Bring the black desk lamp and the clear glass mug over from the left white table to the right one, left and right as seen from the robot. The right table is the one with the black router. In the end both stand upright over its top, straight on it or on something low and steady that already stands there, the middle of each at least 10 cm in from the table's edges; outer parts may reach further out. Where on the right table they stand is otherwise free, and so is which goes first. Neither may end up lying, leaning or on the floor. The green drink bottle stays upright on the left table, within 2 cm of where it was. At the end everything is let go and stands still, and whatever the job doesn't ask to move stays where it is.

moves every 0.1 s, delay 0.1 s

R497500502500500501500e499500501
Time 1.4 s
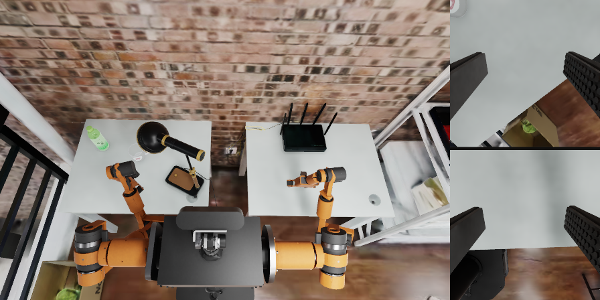C562 R600823369500597523600501495072e619803307 L398821370500597524571517432072e423804315

R489500508500498504500e495499506
R476500515499496508500e490499512
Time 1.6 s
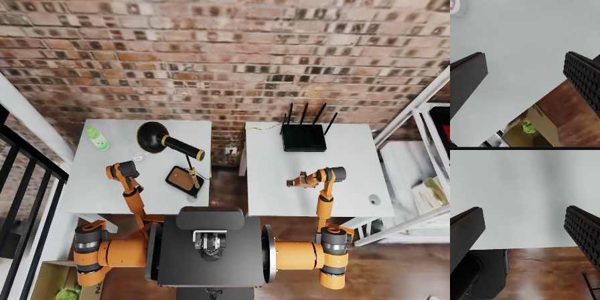C562 R598823369498597523600503495072e618803308 L398821370500597524571517432072e423803315

R462499522498495512500e484498518
R450496527498494516500e479496523
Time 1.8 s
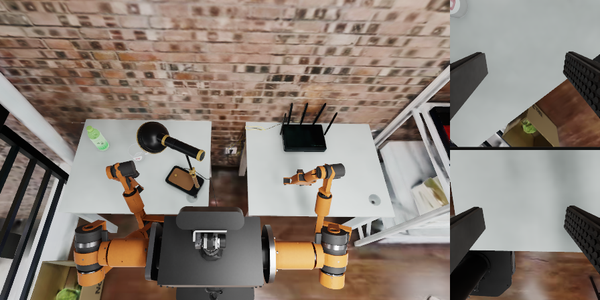C562 R592823373490597521599510498072e615803310 L398821370500597524571517432072e423803315

R439492529498492519500e476495525
R427486532497491522500e471492529
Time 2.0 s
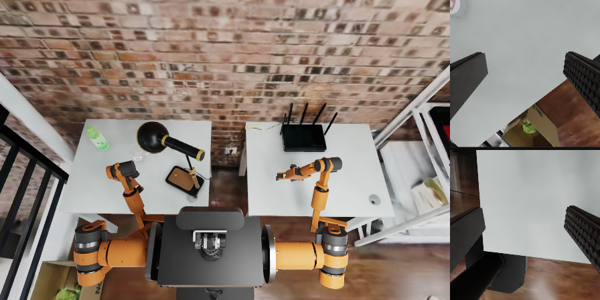C562 R580822379477595519597523503072e611802315 L398821370500597524571517432072e423803315

R421480531496491523500e468489531
R413470529496490525500e465486532
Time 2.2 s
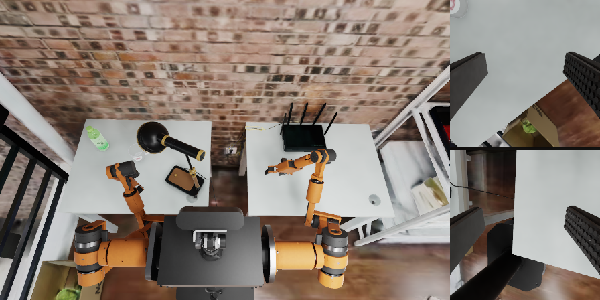C562 R564819386460590514591540508072e604800321 L398821370500597524571517432072e423803315

R410463524495490527500e464484531
R406454521494490528500e462480530
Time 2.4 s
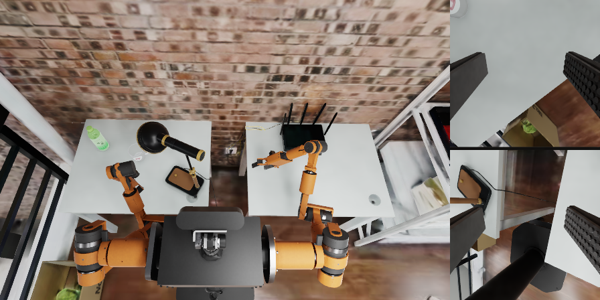C562 R544812391442581508581557512072e597797328 L398821370500597524571517432072e423803315

R407448516493490527500e462477529
R413445509492491525500e463476526
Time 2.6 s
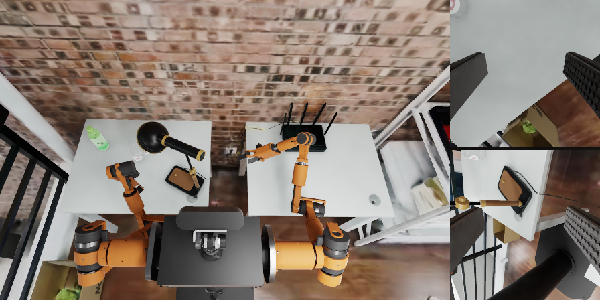C562 R524802396426567499566573514072e589793334 L398821370500597524571517432072e423803315

R417441505491491524500e463474524
R423440502490492522500e464473521
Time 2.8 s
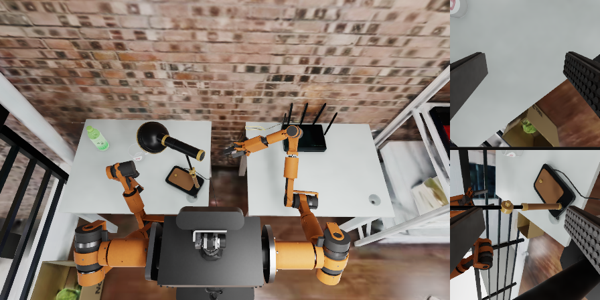C562 R506790397415552490550585513072e581788340 L398821370500597524571517432072e423803315

R430443499489493520500e467473518
R438447496489493518500e469475514
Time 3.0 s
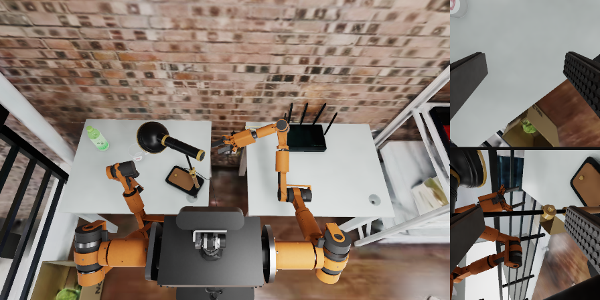C562 R490778398409536482535593508072e573782344 L398821370500597524571517432072e423803315

R448454495490494514500e473476511
R457461495491496511500e477480509
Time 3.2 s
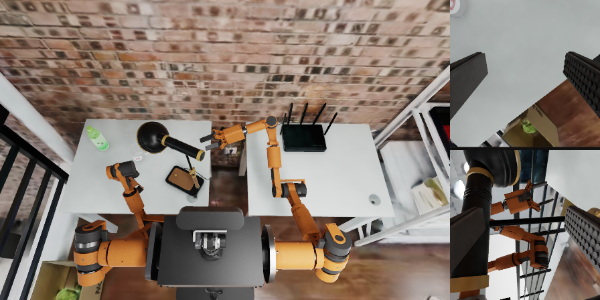C562 R477767397406523475523597501072e567777347 L398821370500597524571517432072e423803315

R466469496492497509500e482484506
R476478497495497506500e487487505
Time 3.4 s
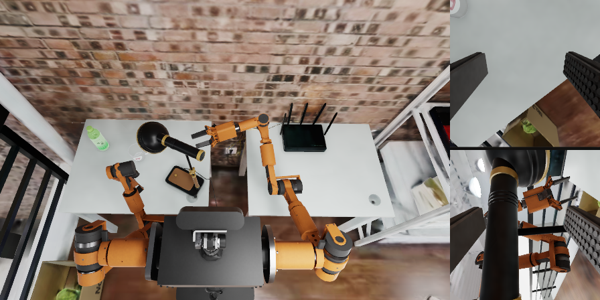C562 R468760396405514471516599495072e563773348 L398821370500597524571517432072e423803315

R487487498497498503500e493492503
R496495500e498497501
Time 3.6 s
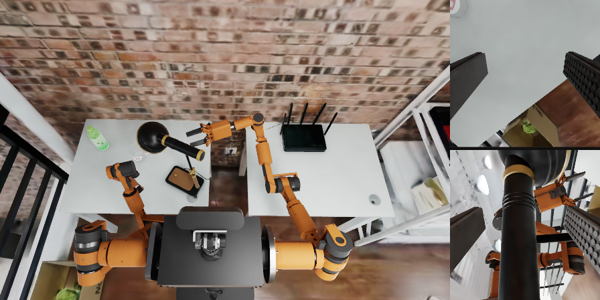C562 R464756395405509469512599492072e560771349 L398821370500597524571517432072e423803315

hold
hold
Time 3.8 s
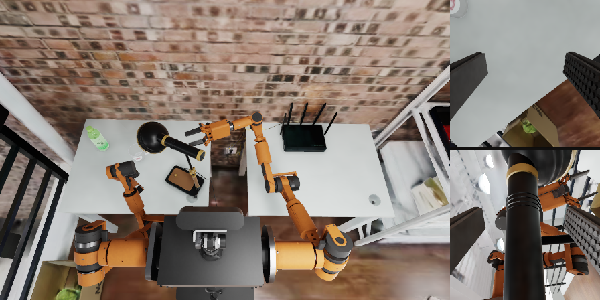C562 R463755395406508468512599491072e560770350 L398821370500597524571517432072e423803315

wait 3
R479502496500502500500e489503493
R440505486500504500500e469506482
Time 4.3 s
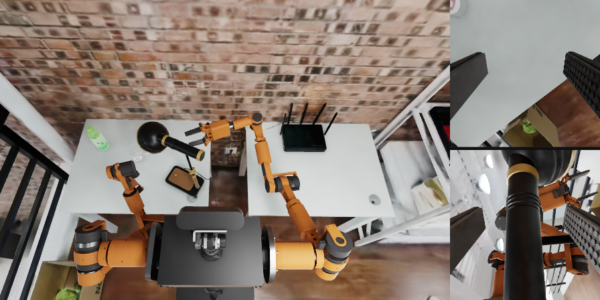C562 R462755395405508469512599491072e558770349 L398821370500597524571517432072e423803315

R433504480500503500500e464505479
R468501488e482502489
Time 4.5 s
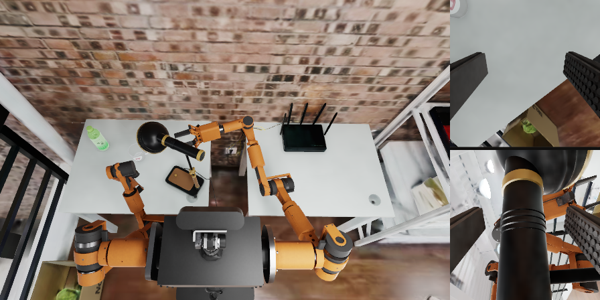C562 R448756392405508471511599491072e553771346 L398821370500597524571517432072e423803315

R493499498
hold
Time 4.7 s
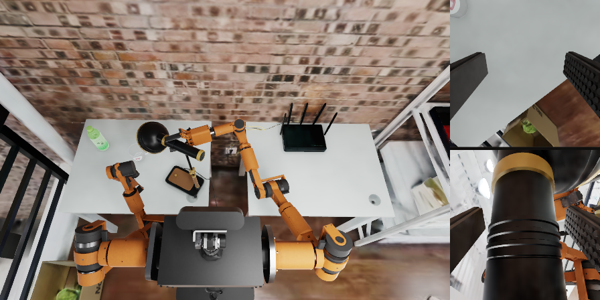C562 R442756389405508471511599491072e549771344 L398821370500597524571517432072e423803315

hold
hold
R500500500500501500460
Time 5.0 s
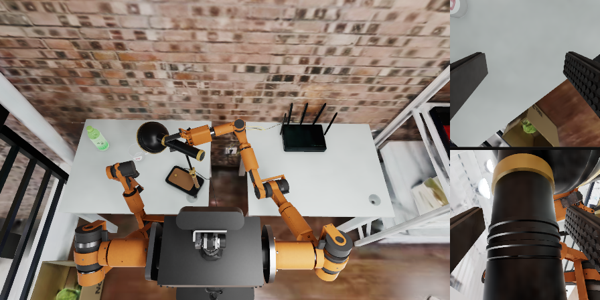C562 R442756389405508471511599491072e549771344 L398821370500597524571517432072e423803315

R500500500500501500460
R500501500500500500460
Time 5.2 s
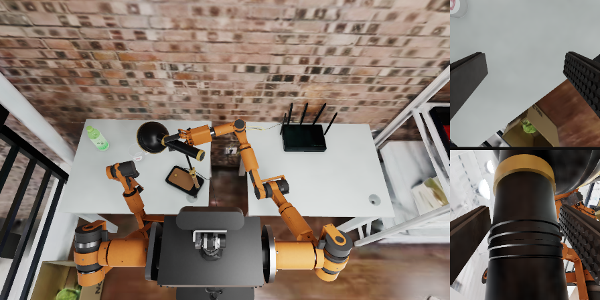C562 R443756389404508472511599491053e549771343 L398821370500597524571517432072e423803315

R501500500500500500460
R500500500500500500460
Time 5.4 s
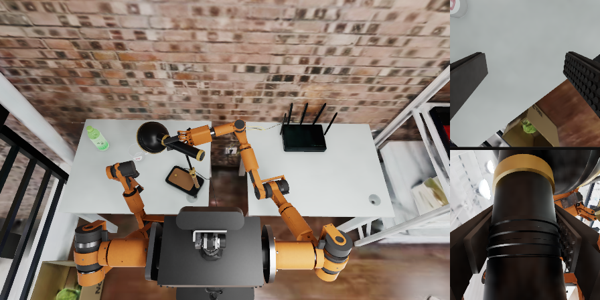C562 R443756389404508472511599491043e549771343 L398821370500597524571517432072e423803315

R500500500500500500460
hold
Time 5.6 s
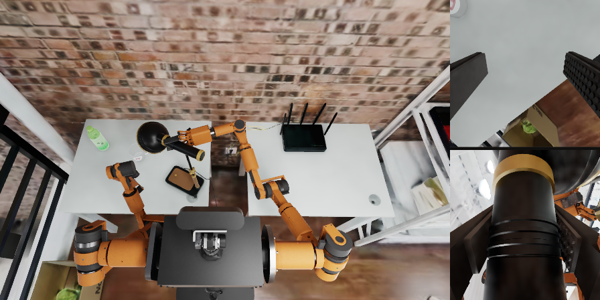C562 R443756389404508472511599491043e549771343 L398821370500597524571517432072e423803315

R500494500
R500488500
R500486500
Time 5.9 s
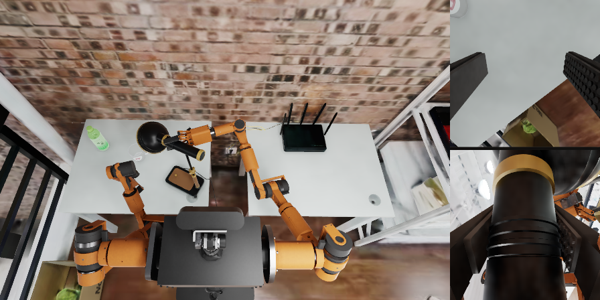C562 R443756390404509473512599491043e549771343 L398821370500597524571517432072e423803315

R500485500
R500483500
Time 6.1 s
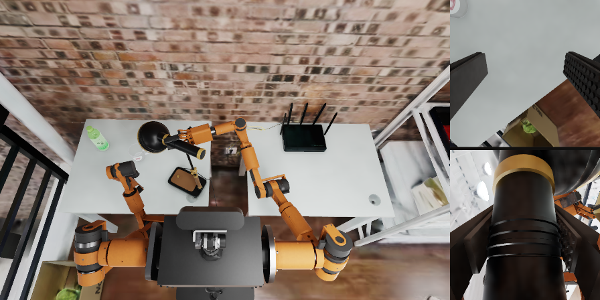C562 R443755390404510473514598489043e549770344 L398821370500597524571517432072e423803315

R500489500
R500495500e505500504
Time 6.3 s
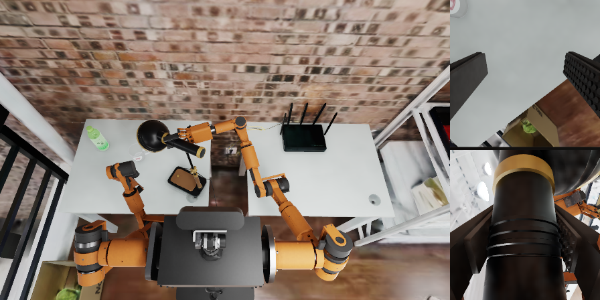C562 R443752390404511473514598489043e549770345 L398821370500597524571517432072e423803315

R500497500e505501503
R501497500
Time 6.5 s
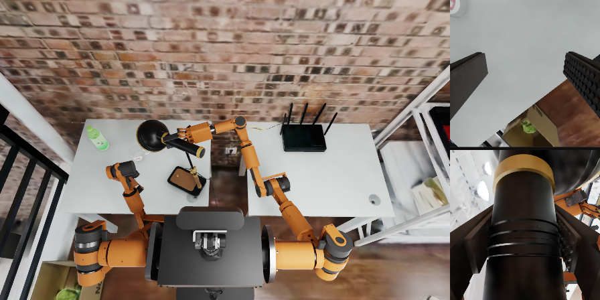C562 R443752390404511472514598489043e550770345 L398821370500597524571517432072e423803315

R500497500
R500497500
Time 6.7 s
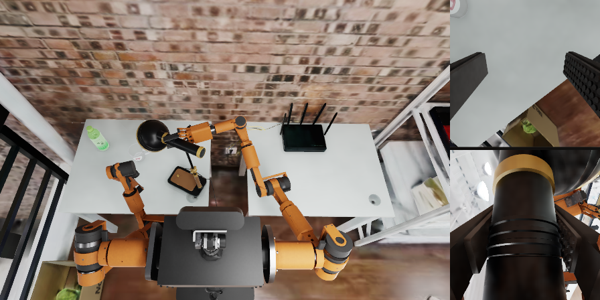C562 R443752390404510473514598489043e550770345 L398821370500597524571517432072e423803315

R500498500
hold
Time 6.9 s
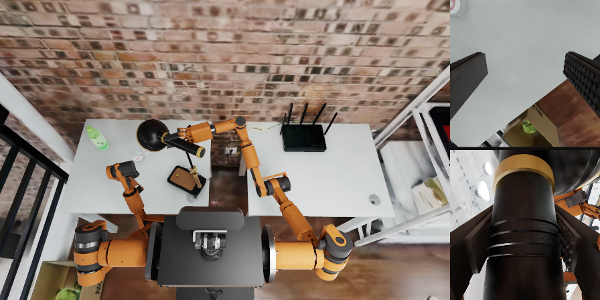C562 R443751390404510473513599489043e550770345 L398821370500597524571517432072e423803315

hold
hold
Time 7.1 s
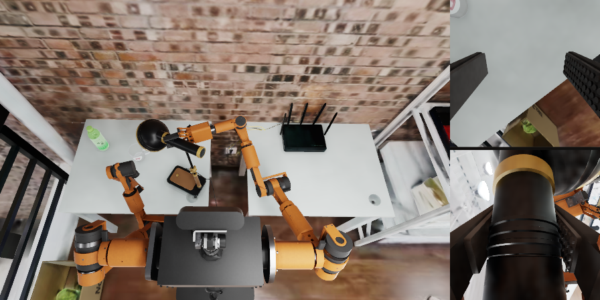C562 R443751390404510473513599489043e550770345 L398821370500597524571517432072e423803315

hold
R506498503e502500501
R521496511500502501490e509502503
R541493522499504502490e518505505
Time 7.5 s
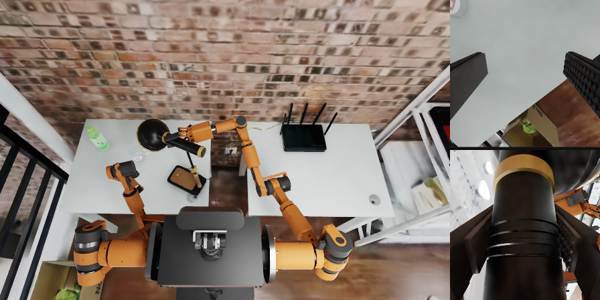C562 R445750390404509473513599490043e551770346 L398821370500597524571517432072e423803315

R562491532499505503490e526505508
R583490538499507504490e534506509
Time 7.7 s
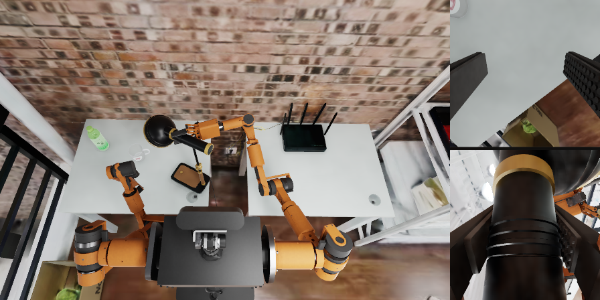C562 R455748395403507475510599489043e555771347 L398821370500597524571517432072e423803315

R601491540499510504490e541509507
R618494538499512503490e548509506
